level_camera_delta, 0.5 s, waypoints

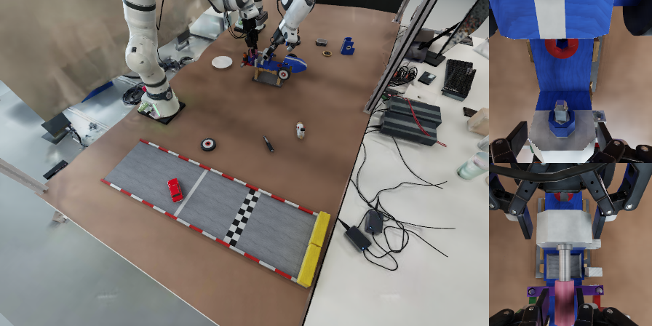R 46 704 1267, 21 96 -18, -39 -8 -92, 35. L 119 717 1234, -46 87 19, -40 -2 -92, 82. Camera 869, -1 83 56, 100 2 0

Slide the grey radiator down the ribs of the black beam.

R490454508499500500540 L533460498501501501506
